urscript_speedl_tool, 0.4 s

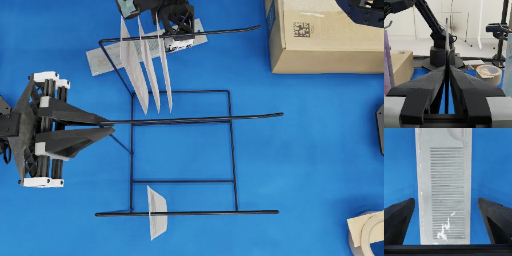R -60 654 365, -30 95 -11, -32 1 95, 67. L -115 420 102, 98 -17 3, 3 0 -100, 2. Camera 680, 0 97 23, 100 0 0

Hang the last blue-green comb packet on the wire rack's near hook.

speedl(in_tool([-0.002, 0.000, 0.000, 0.00, 0.00, 0.00]), a=5) # right
rq_move(0) # right
speedl(in_tool([0.000, 0.000, 0.000, 0.00, 0.00, 0.00]), a=5) # left
rq_move(255) # left
